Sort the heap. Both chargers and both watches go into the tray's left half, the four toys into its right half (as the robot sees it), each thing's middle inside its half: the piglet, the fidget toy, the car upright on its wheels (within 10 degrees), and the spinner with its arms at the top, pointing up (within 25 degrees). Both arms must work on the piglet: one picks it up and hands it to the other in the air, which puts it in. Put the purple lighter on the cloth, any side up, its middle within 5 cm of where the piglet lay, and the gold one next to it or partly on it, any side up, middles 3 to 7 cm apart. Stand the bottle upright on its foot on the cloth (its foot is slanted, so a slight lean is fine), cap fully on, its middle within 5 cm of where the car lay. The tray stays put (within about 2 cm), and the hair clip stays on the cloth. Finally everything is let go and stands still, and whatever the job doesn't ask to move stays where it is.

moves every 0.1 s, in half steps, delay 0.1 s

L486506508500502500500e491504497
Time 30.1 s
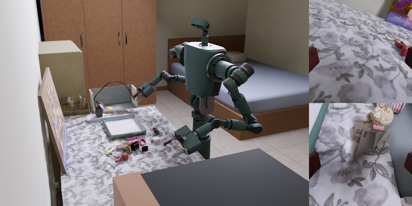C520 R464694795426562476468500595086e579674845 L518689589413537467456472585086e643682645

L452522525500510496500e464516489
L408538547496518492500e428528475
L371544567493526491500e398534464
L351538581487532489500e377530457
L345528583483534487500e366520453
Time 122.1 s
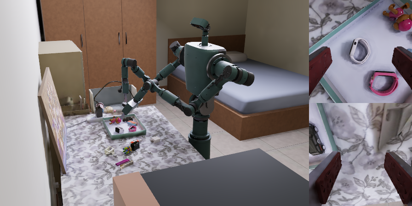C520 R448689775499600500487500599043e488664814 L450690703445579527538496592060e555661658

hold
L504504495499498497500e503504499
L520518482498488495500e513514500
L541530464495476492500e528528500
L564542447492466488500e542538503
L581544436490454488500e552544504
L598540432490446488500e560546505
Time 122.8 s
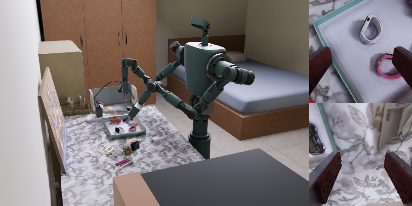C520 R448689775499600500487500599043e488664814 L460696694446583512518498598060e561666659

L611534430493442491500e567546508
L619524433496440494500e574544508
L621516438500440496500e573538510
L616508447501444498500e569530510
L603504457500452500500e560524510
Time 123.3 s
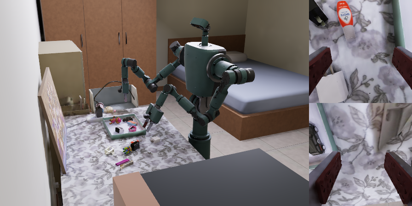C520 R448689775499600500487500599043e488664814 L489702676454586480463501593060e578677661

L581502470502462501500e547516507
L549502484502478501500e528510504
L519500494500492500500e512504502
L504500500
hold
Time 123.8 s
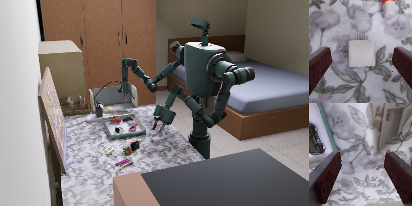C520 R448689775499600500487500599043e488664814 L504702671459586471443501582060e587680662

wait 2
L499512497
L497524497500498500500
L497528497e525500518
L495528496500498500500e529498526
L498516499
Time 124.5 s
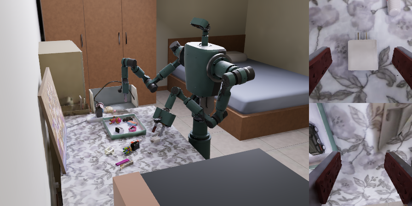C520 R448689775499600500487500599043e488664814 L503706670459586470442501581060e589681663

L499514497
L497520497
L496518499e520494522
L496516499e521492529
L498518499
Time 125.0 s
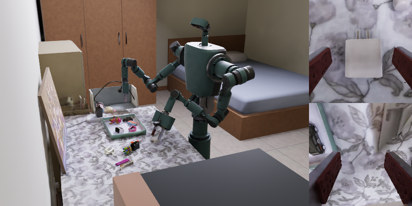C520 R448689775499600500487500599043e488664814 L502711669459586470441501581060e593681666

L499518497
L499510497
L499510497e512494519
L498512499e515492523
L500508500
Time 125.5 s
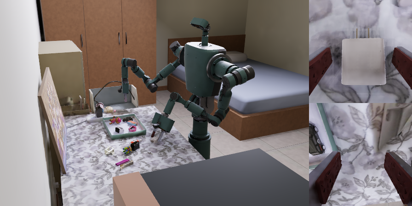C520 R448689775499600500487500599043e488664814 L501714669459586470441501581060e595680669

L500502500500498500466
L500500500500500500466
L500500500500500500479
L500500500500500500485
L500500500500500500485
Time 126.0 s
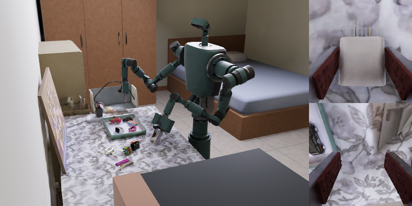C520 R448689775499600500487500599043e488664814 L501715669459586470441501581041e596679670

L500500500500500500485
L500488500
L500476500
L500472500493514495490e496490516
L500472500486528491490e495492513
L499484502492518493490
L500494500
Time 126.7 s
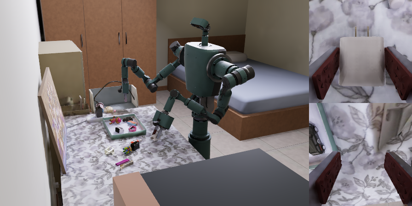C520 R448689775499600500487500599043e488664814 L502710669460586470451508587041e595678672

hold
hold
hold
L490498503500504500490e493500495
L468492512501516498490e471498487
L441480521501532496490e443494477
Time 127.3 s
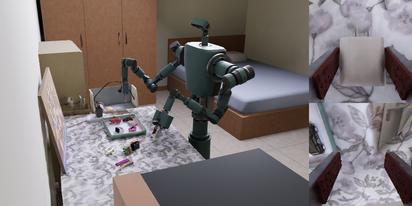C520 R448689775499600500487500599043e488664814 L500709670460587471455508589041e592677671

L421466528502544494490e418486468
L411452533500552494490e403476462
L410440537500556496490e398466460
L418432536499556497490e403460462
L432432533498550499490e416458467
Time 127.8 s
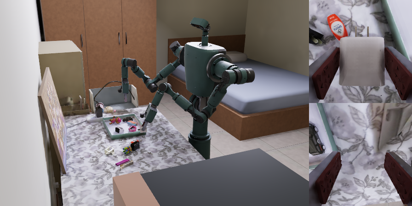C520 R448689775499600500487500599043e488664814 L480699678456590491499510600041e572673663

L450442524497538501490e437462474
L471462515497522501490e461474485
L487484506500508500490e483488494
L497496501
hold
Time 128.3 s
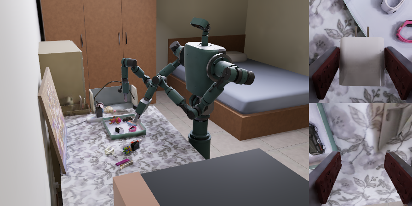C520 R448689775499600500487500599043e488664814 L471689683456590500522511597041e559666658

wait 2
L490506505500506500490e495498496
L468520518498520499490e480490484
L443536532500534500490e464478470
L427546535504542500490e455468460
L423548529509542499490e448458455
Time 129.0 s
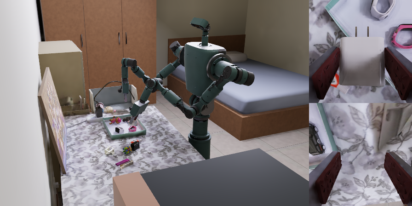C520 R448689775499600500487500599043e488664814 L463695689457590509540510591041e555662654

L424540516513534500490e448454455
L430528504516524504490e455454460
L442514496516516504490e466460466
L464504493510508502490e478472479
L484498496e490488492
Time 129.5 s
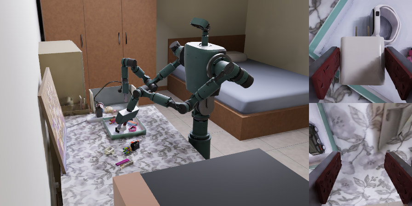C520 R448689775499600500487500599043e488664814 L447704691461587530562501579041e544652645

L494498498
hold
hold
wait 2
L502512501
L502524501
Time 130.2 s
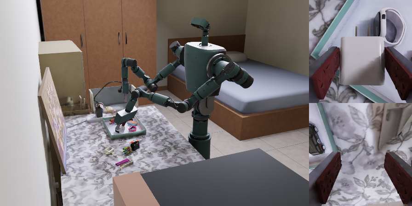C520 R448689775499600500487500599043e488664814 L445704690461587531562500579041e543651644

L500528500
L500528500
L500528500
L500528500
L502516501
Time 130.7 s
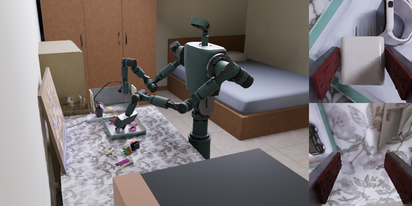C520 R448689775499600500487500599043e488664814 L445711690461587531562500579041e543652644

L500510500
L500514500
L501508498500500500515
L500502500500500500515
L500500500500500500508
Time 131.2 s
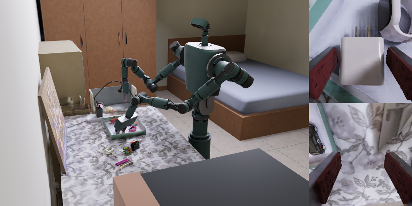C520 R448689775499600500487500599043e488664814 L445714691461587531562500579051e544652644

hold
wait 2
L503490499
L506478496
L506474496
L507474494
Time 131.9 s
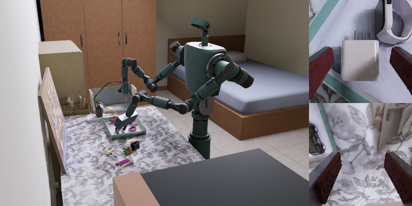C520 R448689775499600500487500599043e488664814 L446710691461587531562500578055e544653644

L506472496506486496500
L506474496512470490500
L506476496515466488495
L506474496515468488495
L505486498509482493500
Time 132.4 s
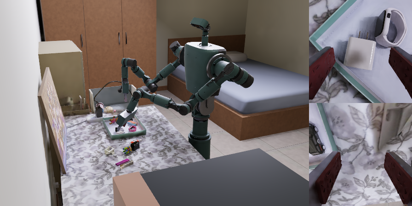C520 R448689775499600500487500599043e488664814 L447704689461587530545489589052e545654644

L502496501
hold
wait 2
L500500496500498500500e502502501
L503502486499490497500e502502505
L507504475496478492500e505504510
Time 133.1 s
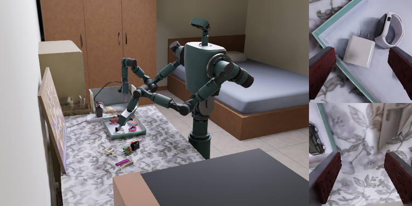C520 R448689775499600500487500599043e488664814 L448703688460587530538486591051e546655646

L511506464496466488500e507504515
L515506452496458488500e510506519
L520506441494450487500e513510522
L525504432494444487500e514508526
L531500428493438489500e516508527
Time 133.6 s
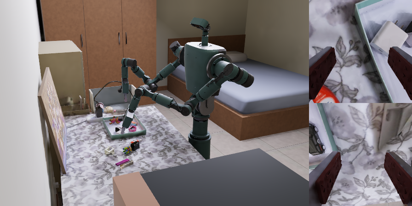C520 R448689775499600500487500599043e488664814 L452704675462592511500488599051e548657650

L539500425493434489500e516508527
L545498425493432491500e516506527
L549496426492434493500e516506525
L550496433491438495500e514504525
L549494443493444495500e512504519
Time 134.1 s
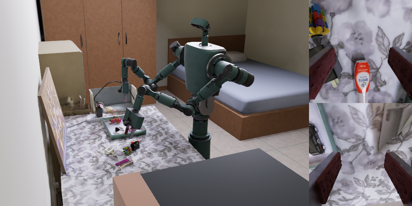C520 R448689775499600500487500599043e488664814 L462703655471594483441496581051e552658657

L543494454494452498500e511502517
L534494466494464498500e508502514
L522498480496480499500e505502508
L507498494500494500500e503502503
hold
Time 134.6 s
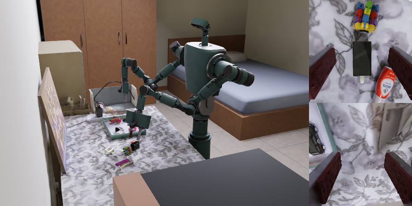C520 R448689775499600500487500599043e488664814 L471702645480594471418501558051e555659660

hold
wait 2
L500512500492500505495
L501524498486502510495
L501530498483502511500
L500530496483502511500
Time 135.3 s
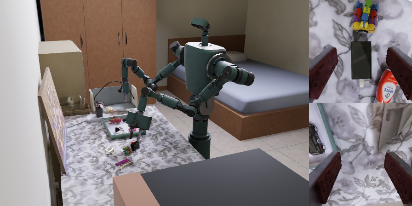C520 R448689775499600500487500599043e488664814 L471704645476591466419500558047e557662661

L501518498492502505500
L501520498495500502500
L497524497494500504500
L497516497
L498516495
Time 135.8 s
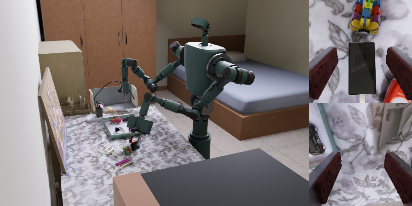C520 R448689775499600500487500599043e488664814 L470710645471586459419500559047e561666660

L496520494
L497516497
L499512497
L499512497
L499508497500500500463
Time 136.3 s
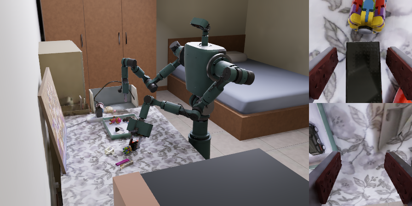C520 R448689775499600500487500599043e488664814 L470714644471586459419501559047e562667659

L500502500500500500463
L500500500500500500477
L500500500500500500484
L500500500502500501484
L500500500502500501484
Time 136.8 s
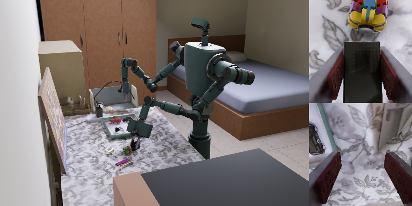C520 R448689775499600500487500599043e488664814 L470715644471586459419500559027e562667659

L500490500
L500476500
L500472500
L497472501
L500472500
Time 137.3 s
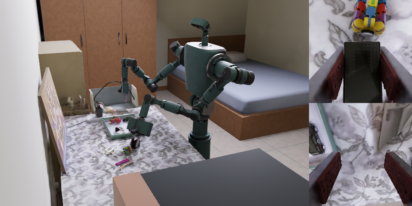C520 R448689775499600500487500599043e488664814 L470711643471587459419501559027e561667659

L500470500
L500482500
L498494499
hold
hold
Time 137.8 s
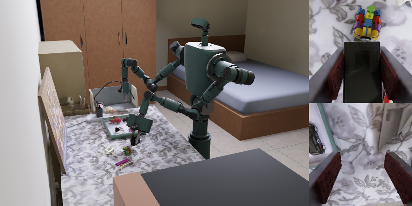C520 R448689775499600500487500599043e488664814 L470707643471587459419500559027e560665660

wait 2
L486496533500514500490e495494502
L456482612502546501490e483482511
L437466692504578501490e473468520
L447458730502592501490e468460524
L473462712497584501490e471460521
L492476638497554501490e482472515
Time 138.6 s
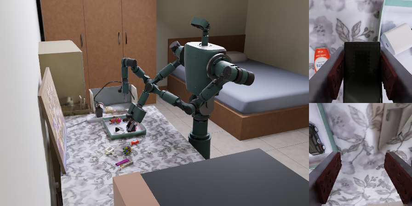C520 R448689775499600500487500599043e488664814 L459700684454587482464500593027e556660663

L498490552500520500490e493488506
L499498508
hold
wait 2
L500512500
L502522501
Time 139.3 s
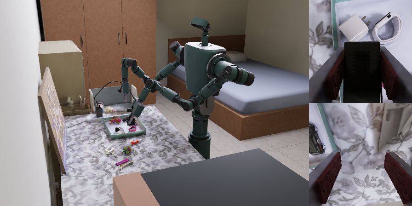C520 R448689775499600500487500599043e488664814 L459698696451587490480500598027e553656665

L502528501
L502530501
L500518500
L500518500
L500524500
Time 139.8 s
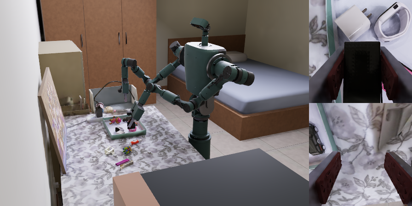C520 R448689775499600500487500599043e488664814 L459704696451587490480500598027e554658664

L502528501
L502528501
L500516500
L500516500e510504508
L500524500e510506508
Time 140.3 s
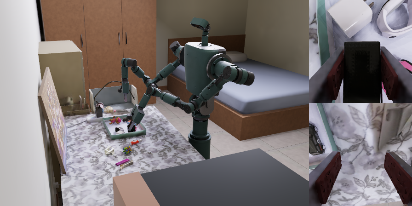C520 R448689775499600500487500599043e488664814 L459710696451587489480500598027e555659664

L502524501
L500516500
L500508500500500500514
L500502500500500500514
L500500500500500500507
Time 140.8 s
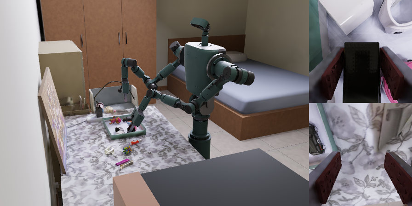C520 R448689775499600500487500599043e488664814 L459714696451587490480500598036e556660664

L500502500
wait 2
L504488500
L506476500
L508474503
L508476503
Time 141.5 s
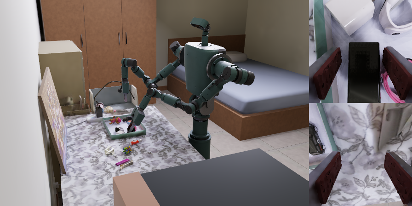C520 R448689775499600500487500599043e488664814 L459711696451587490480500598040e557660665

L508474503
L506474500
L506474500500500500518
L508474503500500500518
L508474503500500500507
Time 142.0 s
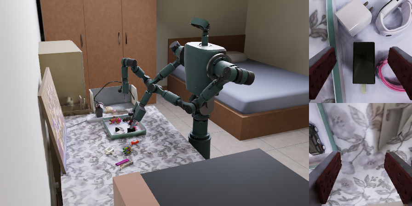C520 R448689775499600500487500599043e488664814 L461704696451587489480500598054e557660666

L508474501
L504484501
Le505500508
Le505500508
hold
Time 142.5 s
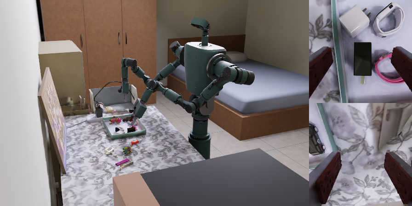C520 R448689775499600500487500599043e488664814 L462699696451586489480500598058e558660666

hold
hold
L497516428499480497500e499514474
L496538268500434496500e493536416
L506532144498400499500e491546369
L508510271497438501500e493524414
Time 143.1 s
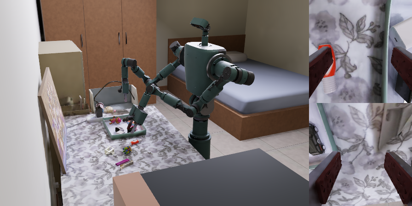C520 R448689775499600500487500599043e488664814 L463704665458588476450500586058e557663659

L508494362497462503500e496510447
L506494427499478502500e498504471
L503496469497492501500
hold
hold
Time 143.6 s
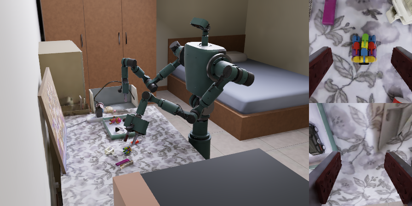C520 R448689775499600500487500599043e488664814 L464704637465586463428501570058e556666645

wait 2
L499510497509502493500
L496520494516502485500
L494522493517502483500
L493520495517502483500
L495520496516502485500
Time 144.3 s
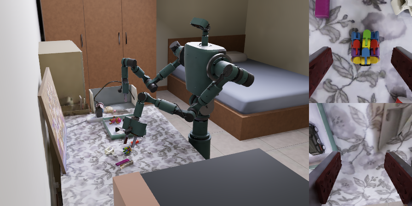C520 R448689775499600500487500599043e488664814 L464709636474593473429501571058e552663644

L495520496516502487500
L496520499509500493500
L494518498
L498514499
L499512497
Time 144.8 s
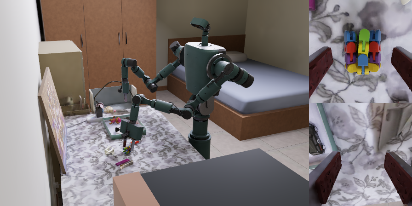C520 R448689775499600500487500599043e488664814 L462713636481596481430500572058e548658642

L499516497
L498516499
L500512500
L500510500
L500506500500500500464
